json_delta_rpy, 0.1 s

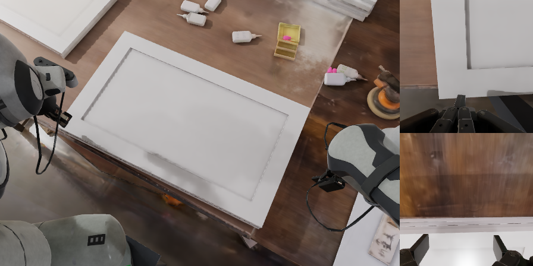R 461 -104 152, 0 29 -96, -100 1 0, 87. L 252 573 108, 0 -8 -100, -1 -100 8, 0. Camera 106 56 955, 33 18 -93, 47 -88 0

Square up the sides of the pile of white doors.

{"left": {"position": {"x": -12.0, "y": 2.0, "z": -6.7}, "rotation": {"roll": -0.3, "pitch": -0.3, "yaw": 0.0}, "grip": 0.00}}
